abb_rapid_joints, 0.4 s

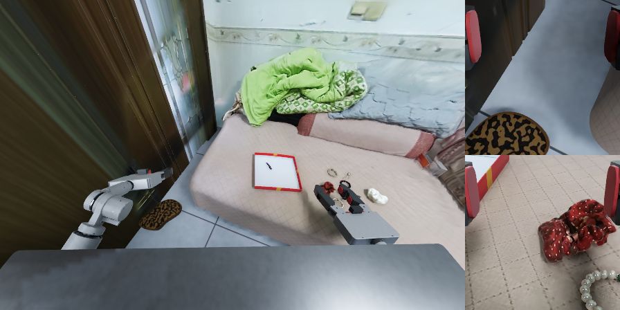R joints 65 -86 92 89 -20 9 -157, 567 -511 94, 95 3 -30, 3 -100 0, 106. L joints -85 -89 109 -113 18 61 -26, 713 420 64, 76 1 -66, 3 -100 3, 106. Torso joints 262. Base. Camera 132 1 805, 69 -1 -72, -1 -100 0
T_ROB_R: MoveAbsJ [64.7,-86.0,91.9,89.4,-20.4,9.2,-156.5], vmax, fine, tool0;
T_ROB_R: g_MoveTo 106.0;
T_ROB_L: MoveAbsJ [-84.7,-88.7,109.1,-112.7,17.5,61.1,-26.2], vmax, fine, tool0;
T_ROB_L: g_MoveTo 106.0;
Set_torso [262.3];
Set_base [0.0,0.0,0.0];

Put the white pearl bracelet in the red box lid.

T_ROB_R: MoveAbsJ [62.1,-97.0,105.2,87.4,-34.5,17.7,-148.4], vmax, fine, tool0;
T_ROB_R: g_MoveTo 105.9;
Set_base [0.0,0.0,-0.1];
